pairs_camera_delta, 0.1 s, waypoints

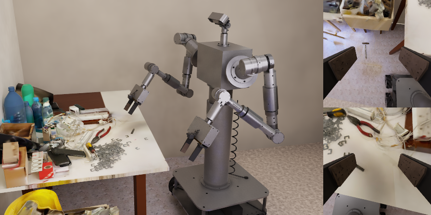R -201 17 2087, -53 84 1, -39 -26 88, 78. L 116 204 1506, -52 85 8, -36 -30 88, 78. Camera 839, 0 -94 -34

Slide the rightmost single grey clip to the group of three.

R: position x=+15 y=-18 z=-68 rotation rx=-1.2 ry=-0.8 rz=+0.4 | L: position x=+0 y=+0 z=+0 rotation rx=-0.1 ry=+0.0 rz=+0.0
